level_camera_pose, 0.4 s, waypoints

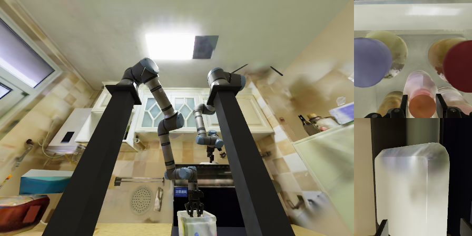R 334 -219 1113, 0 65 76, 0 76 -65, 87. L 124 197 936, 0 100 0, -98 0 -20, 38. Camera 305, 0 -55 83, 100 0 0
R583445528500565576500576435087 L531549484500600500402500480038

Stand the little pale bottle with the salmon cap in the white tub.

R583445528500565576500576435088 L531553484500600500402500480006
